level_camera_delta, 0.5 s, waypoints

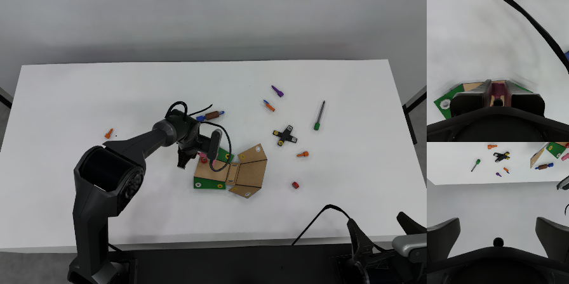R 314 627 81, -16 47 87, -99 -9 -13, 99. L -82 880 330, 2 100 9, 31 -9 95, 17. Camera 954, -2 93 38, 100 2 0

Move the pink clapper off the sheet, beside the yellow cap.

L509484515507500497483
